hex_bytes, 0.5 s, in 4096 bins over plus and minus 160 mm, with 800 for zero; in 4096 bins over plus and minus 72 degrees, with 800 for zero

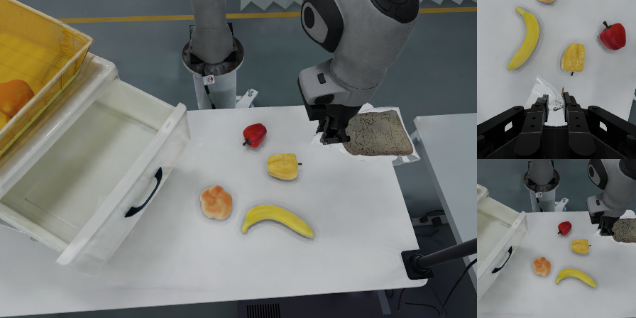R 193 578 372, -3 100 0, -16 -1 99, 18. Camera 862, 0 88 47, 100 -1 0

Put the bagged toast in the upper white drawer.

C1988A42F7E87D9C9BFFD
